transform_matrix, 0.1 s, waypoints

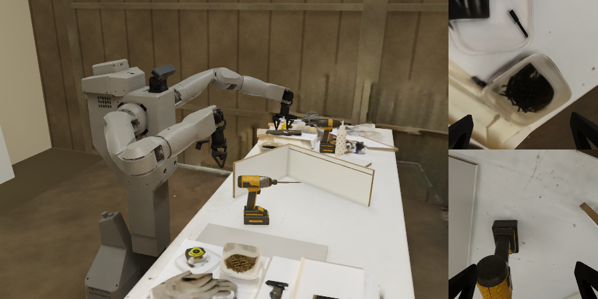R 453 -123 268, 14 4 -99, -27 96 0, 89. L 568 753 181, -9 -9 -99, -67 -73 13, 89. Base. Camera 971 -1669 920, -29 89 -34, 95 31 0
right matrix: -0.954 -0.268 0.138 0.453 -0.265 0.963 0.038 -0.123 -0.143 0.000 -0.990 0.268; gripper: 0.089
left matrix: 0.739 -0.668 -0.089 0.568 -0.674 -0.733 -0.095 0.753 -0.002 0.130 -0.992 0.181; gripper: 0.089
base: 0.000 0.000 0.000

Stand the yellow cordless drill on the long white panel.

right matrix: -0.953 -0.268 0.145 0.454 -0.265 0.963 0.039 -0.123 -0.150 -0.001 -0.989 0.269
left matrix: 0.740 -0.667 -0.092 0.568 -0.673 -0.734 -0.095 0.753 -0.004 0.132 -0.991 0.180
base: 0.015 -0.001 0.000
